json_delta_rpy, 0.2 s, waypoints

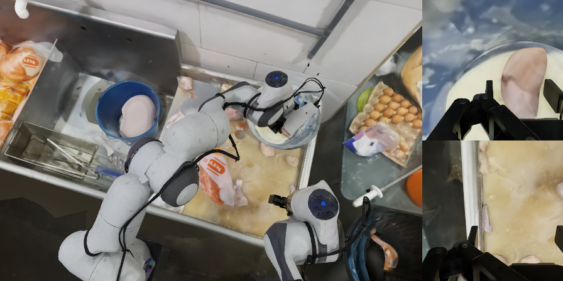R 321 -190 467, 9 0 -100, 0 100 0, 87. L 649 -141 340, -1 -31 -95, -84 52 -16, 62. Camera 154 30 1518, 29 8 -95, 27 -96 0

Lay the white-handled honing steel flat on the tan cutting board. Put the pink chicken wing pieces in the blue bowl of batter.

{"right": {"position": {"x": -0.1, "y": -0.1, "z": -0.2}, "grip": 1.00}, "left": {"position": {"x": -4.0, "y": 0.8, "z": 1.9}, "rotation": {"roll": 0.2, "pitch": 0.3, "yaw": 0.0}}}
